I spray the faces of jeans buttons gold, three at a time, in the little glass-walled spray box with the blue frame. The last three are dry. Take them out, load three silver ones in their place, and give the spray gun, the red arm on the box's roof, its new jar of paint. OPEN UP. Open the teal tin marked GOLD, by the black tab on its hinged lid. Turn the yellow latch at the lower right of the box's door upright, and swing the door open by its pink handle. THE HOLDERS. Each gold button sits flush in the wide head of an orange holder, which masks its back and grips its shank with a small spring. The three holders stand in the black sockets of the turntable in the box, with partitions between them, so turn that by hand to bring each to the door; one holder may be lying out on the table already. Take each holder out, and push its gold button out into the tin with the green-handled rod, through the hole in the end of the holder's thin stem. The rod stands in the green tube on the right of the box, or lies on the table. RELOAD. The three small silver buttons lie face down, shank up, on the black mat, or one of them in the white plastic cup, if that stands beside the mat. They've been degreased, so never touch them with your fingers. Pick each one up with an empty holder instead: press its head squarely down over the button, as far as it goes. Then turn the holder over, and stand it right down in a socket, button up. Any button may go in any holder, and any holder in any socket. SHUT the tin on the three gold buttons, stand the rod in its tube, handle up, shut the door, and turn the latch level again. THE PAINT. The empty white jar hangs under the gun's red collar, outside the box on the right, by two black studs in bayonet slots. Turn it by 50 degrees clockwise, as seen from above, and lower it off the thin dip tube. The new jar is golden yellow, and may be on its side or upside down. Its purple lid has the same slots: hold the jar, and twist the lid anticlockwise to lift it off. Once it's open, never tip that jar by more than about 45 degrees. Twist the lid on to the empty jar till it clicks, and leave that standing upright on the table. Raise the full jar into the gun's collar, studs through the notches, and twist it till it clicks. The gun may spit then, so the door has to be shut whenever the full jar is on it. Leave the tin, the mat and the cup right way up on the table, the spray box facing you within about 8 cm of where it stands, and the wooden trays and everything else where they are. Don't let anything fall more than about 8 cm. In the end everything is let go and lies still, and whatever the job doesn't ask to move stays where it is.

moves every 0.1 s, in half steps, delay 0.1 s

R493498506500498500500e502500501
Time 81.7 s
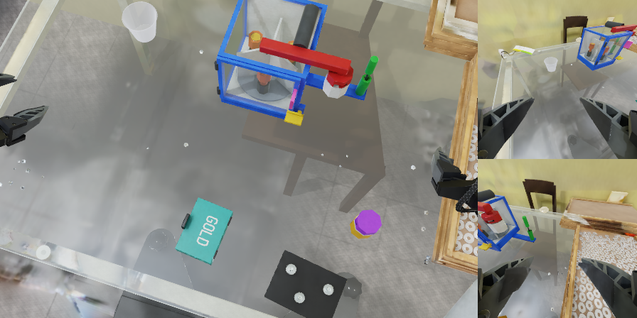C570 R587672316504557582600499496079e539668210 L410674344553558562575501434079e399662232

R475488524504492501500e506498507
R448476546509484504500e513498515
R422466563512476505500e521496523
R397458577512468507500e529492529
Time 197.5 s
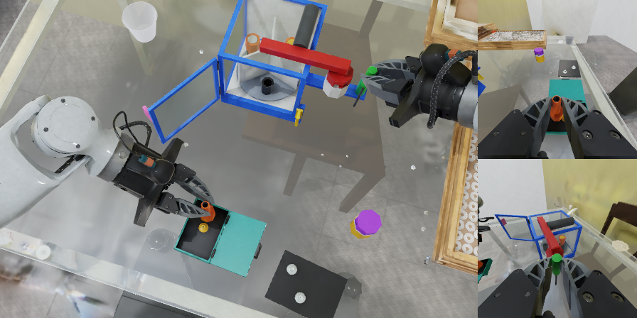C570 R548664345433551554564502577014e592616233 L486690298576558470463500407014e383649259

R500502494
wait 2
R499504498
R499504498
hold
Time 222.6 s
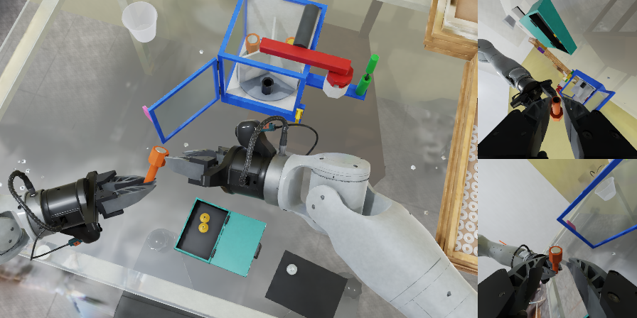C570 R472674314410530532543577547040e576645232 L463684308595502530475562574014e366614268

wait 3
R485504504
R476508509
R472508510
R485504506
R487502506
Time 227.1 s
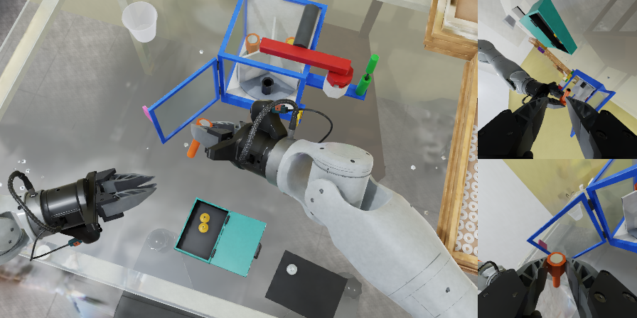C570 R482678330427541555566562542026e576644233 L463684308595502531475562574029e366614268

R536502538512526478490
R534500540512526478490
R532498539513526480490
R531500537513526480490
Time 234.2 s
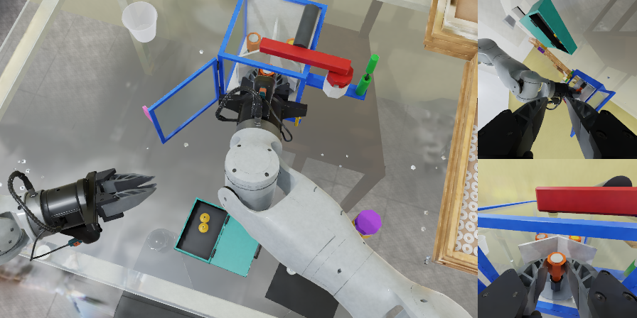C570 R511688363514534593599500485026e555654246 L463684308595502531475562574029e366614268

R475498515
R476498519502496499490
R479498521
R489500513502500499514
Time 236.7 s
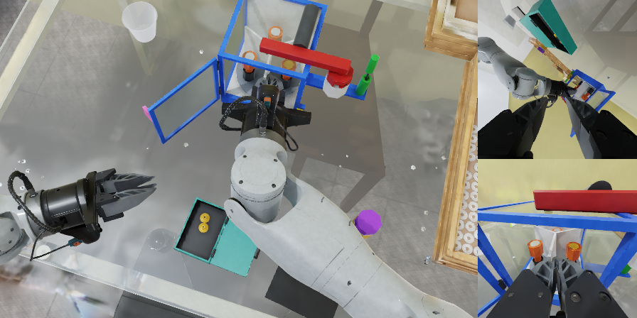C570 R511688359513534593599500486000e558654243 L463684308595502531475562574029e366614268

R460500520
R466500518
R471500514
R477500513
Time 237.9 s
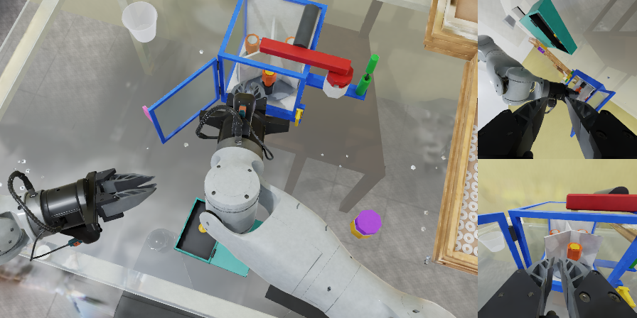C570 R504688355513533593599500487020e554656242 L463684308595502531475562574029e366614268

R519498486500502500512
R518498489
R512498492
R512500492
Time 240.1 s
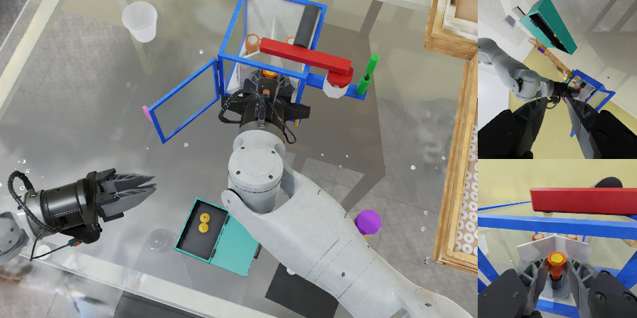C570 R512688362514534593599500485026e556654244 L463684308595502531475562574029e366614268

R500498500500500500475
R500484500
R500470500
R501460502
R501462502
R501466502
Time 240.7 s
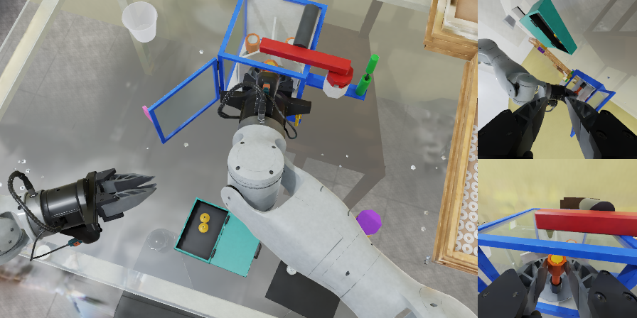C570 R512683362514534593599500485026e557653245 L463684308595502531475562574029e366614268

R502472499
R502484499
R502494501
hold
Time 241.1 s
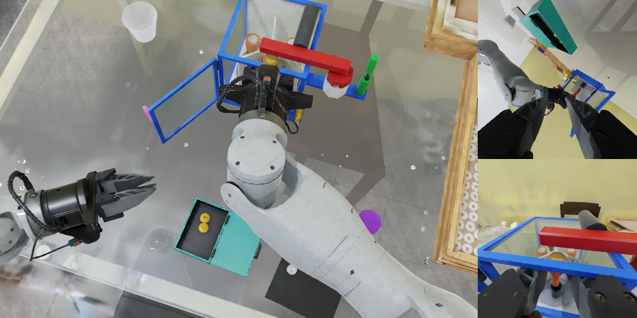C570 R512679362514534593599500485026e558652245 L463684308595502531475562574029e366614268

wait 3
R485502483494490508490
R467500466490478517490
R461498457489474522490
R465500456488474522490
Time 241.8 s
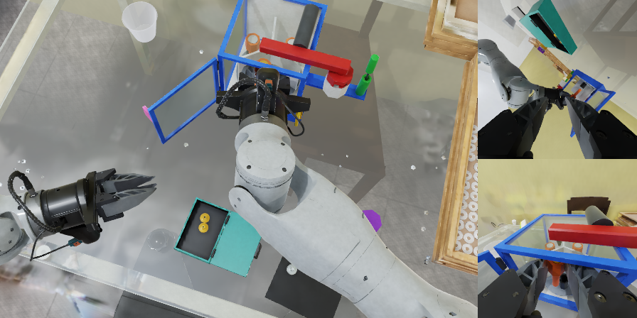C570 R507679358501539592600508495026e562651242 L463684308595502531475562574029e366614268

R463498456488474522490
R465496458489476522490
R463498456489474522490
R463500456488474522490
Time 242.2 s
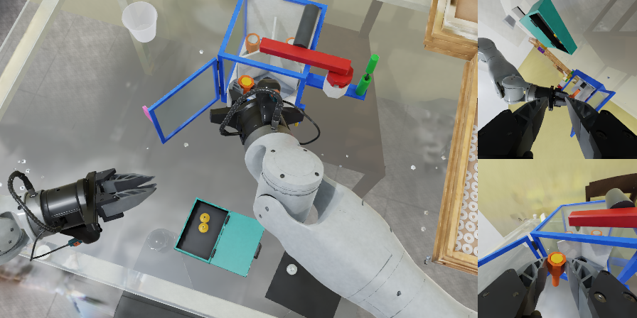C570 R499678349477545586596525512026e568650237 L463684308595502531475562574029e366614268

R463500458488476522490
R463498458489476522490
R463500456488474522490
R465500456488474522490
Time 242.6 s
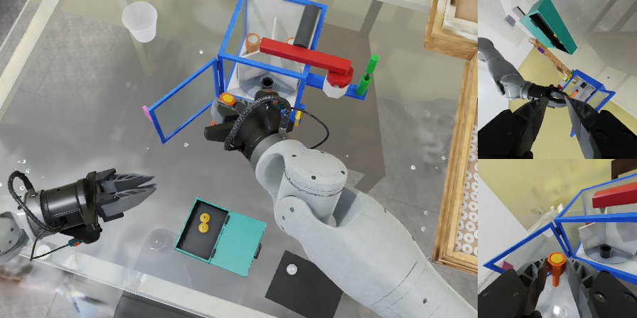C570 R490678340454547575587542527026e573647233 L463684308595502531475562574029e366614268

R466500460489476520490
R466502460487476520490
R463502458488474522490
R466500460489474522490
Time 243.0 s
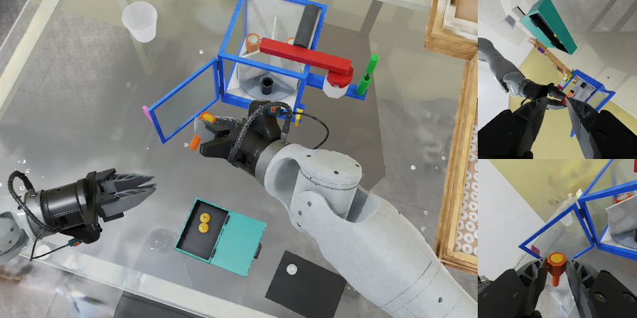C570 R482678331433544560572558538026e575646232 L463684308595502531475562574029e366614268

R483504478493486510490
R484504480493488510490
R476500474491484513490
R476502474491484513490
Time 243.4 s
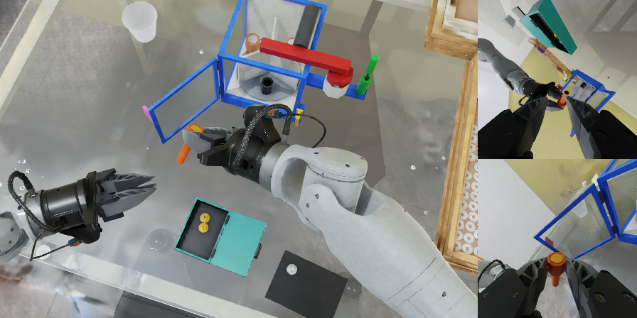C570 R478677326423539550562566542026e575646232 L463684308595502531475562574029e366614268

R483500484496492507490
R486502487498494507490
R483500484496490507490
R485504483496492507490
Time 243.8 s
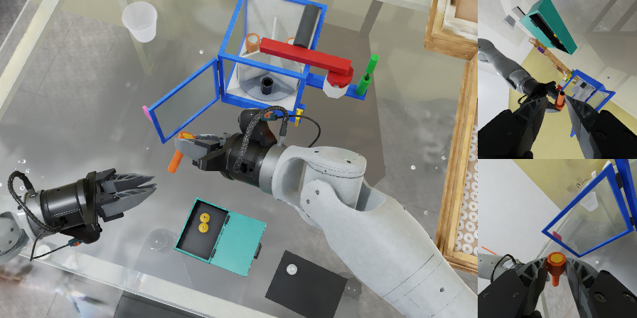C570 R474677322416535542553572544026e575646233 L463684308595502531475562574029e366614268

R489502489497494505490
R489502489497494505490
R489500489497494505490
R489500489497494505490
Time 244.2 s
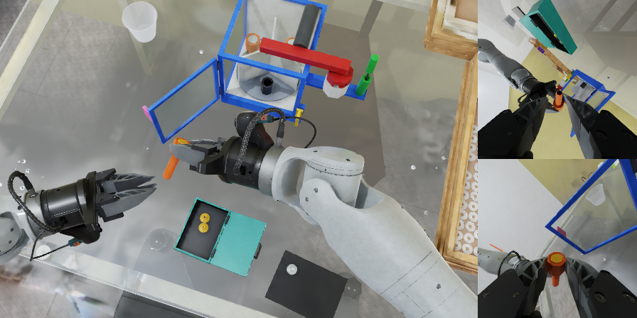C570 R472677320414533538548575545026e574646233 L463684308595502531475562574029e366614268

R488500487495494505490
R492502492497496503490
R495500497
R495500497
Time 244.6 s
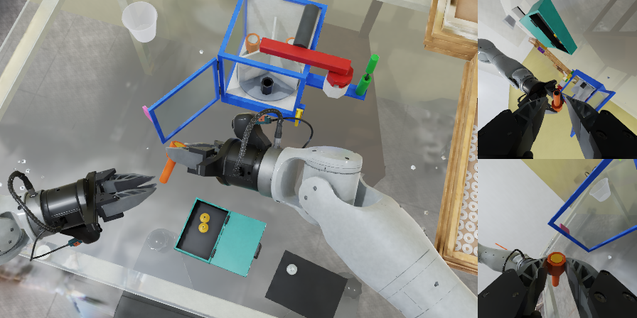C570 R471677319412532534545577545026e574646234 L463684308595502531475562574029e366614268

R495500497
R497500497
R497502497
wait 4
R493500498
R489500497
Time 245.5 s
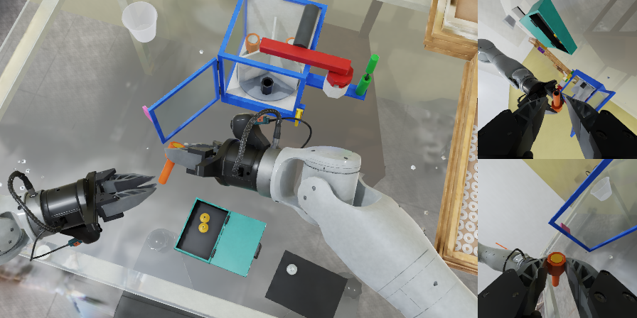C570 R470677318411532534545577545026e573646234 L463684308595502531475562574029e366614268

R486500496502498499490
R488500495
R489498497
R491498496
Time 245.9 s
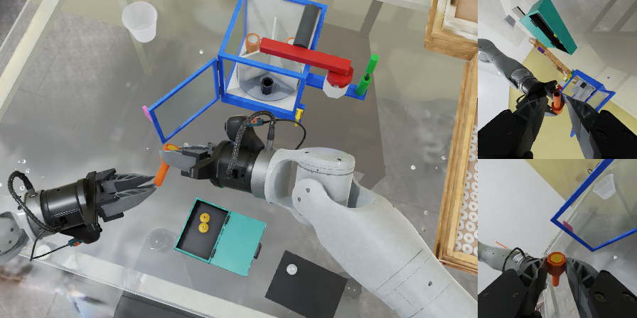C570 R468678317411532533544577546026e573647235 L463684308595502531475562574029e366614268

R493500498
R493500498
R491500498501500498490
R489500497
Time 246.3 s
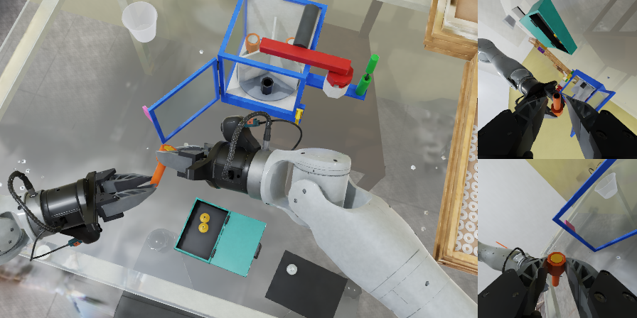C570 R467678317411532533545577546026e572647235 L463684308595502531475562574029e366614268

R488498495
R491500496
R491500496
R491500496499500498490
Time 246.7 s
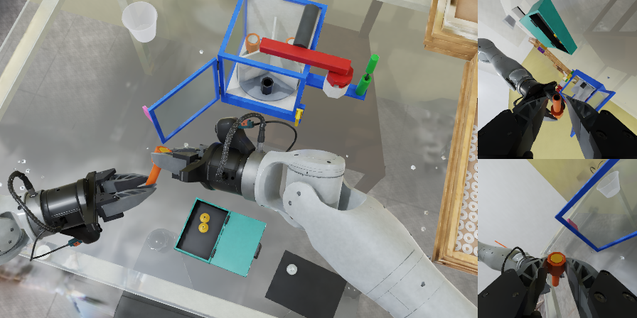C570 R465678316411532533545576546026e571648235 L463684308595502531475562574029e366614268

R491498496
R493498498 L500500500500500500470
L500500500500500500470
L500500500500500500484
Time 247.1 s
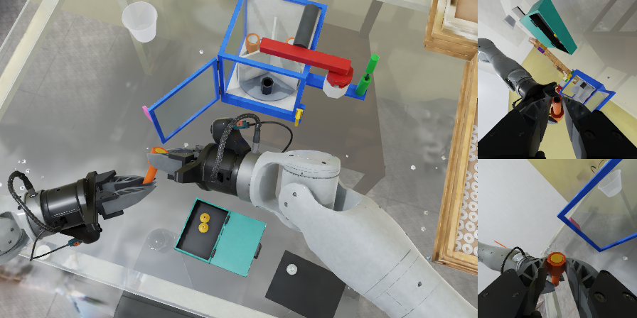C570 R463677316412533533546576546026e571648235 L463684308595502531475562574015e366614268

L500500500500502500487
L500500500500502500487
L502500499500500500487
hold
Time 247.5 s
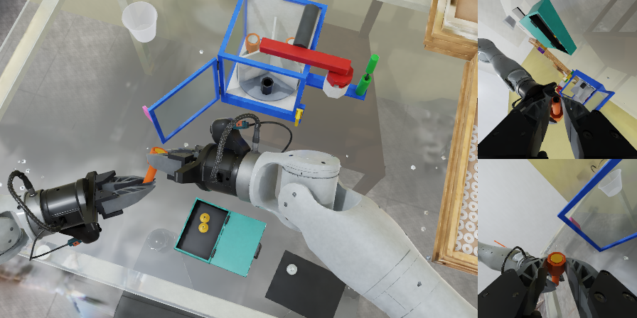C570 R463677316412533533546576546026e571648235 L463684308595503530475562574014e366614268

hold
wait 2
R500500500500500500517
R500500500500500500517
R500500500500500500514
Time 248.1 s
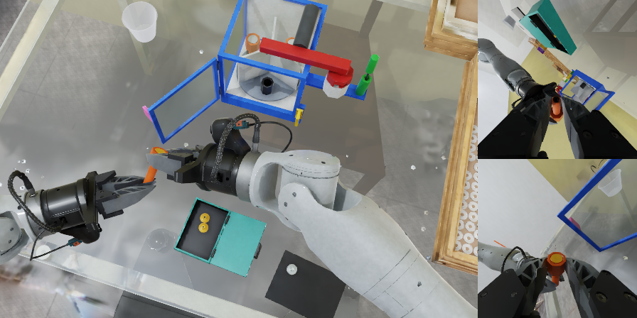C570 R463678316412533533546576546027e571648235 L463684308595503530475562574014e366614268

hold
hold
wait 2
R539470499
R577438501
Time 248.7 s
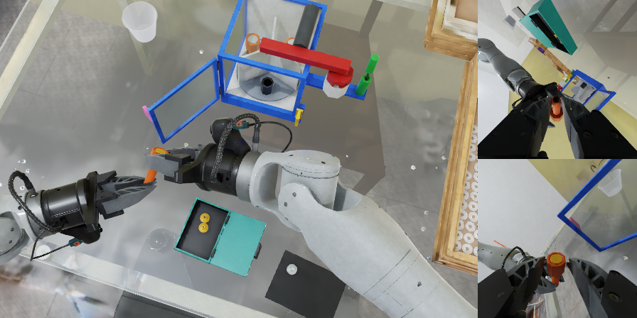C570 R464677315411533532545576546042e572648235 L463684308595502530475562574014e366614268

R563452509
R523482506
hold
hold
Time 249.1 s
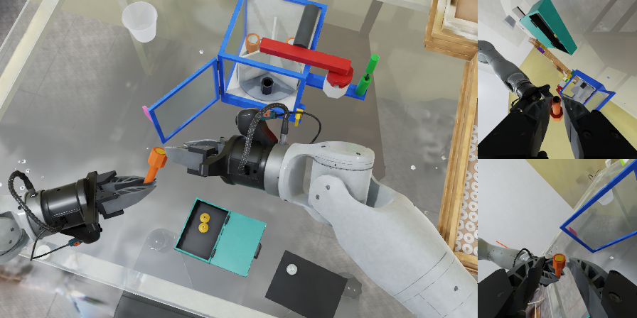C570 R473670316412533533546576546042e578642232 L463684308595502530475562574014e366614268

hold
R538514518506502490500e514484498
R637538559517512464500e543448492
R761550601526524437500e572408476
R693526573517518456500e549434482
R722500564516522454500e546428472
